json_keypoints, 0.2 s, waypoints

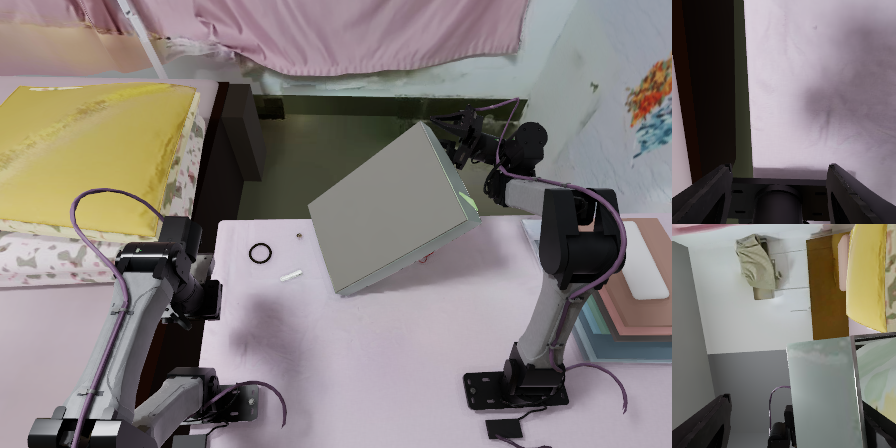R 477 -173 274, 35 93 10, -8 14 -99, 57. L 151 304 149, 2 2 -100, 1 -100 -2, 49. Camera -107 43 912, 50 -1 -86, -4 -100 -2
{"right": {"points": [434.3, -284.5, 261.1, 479.5, -178.3, 311.5, 473.6, -167.5, 235.7]}, "left": {"points": [148.5, 301.5, 269.1, 151.0, 269.5, 148.4, 150.1, 338.7, 149.9]}}

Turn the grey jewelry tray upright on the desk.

{"right": {"points": [423.4, -256.4, 299.7, 471.0, -152.4, 348.5, 466.1, -140.6, 285.1]}, "left": {"points": [146.4, 299.4, 270.9, 146.4, 265.1, 150.7, 146.6, 335.2, 151.1]}}
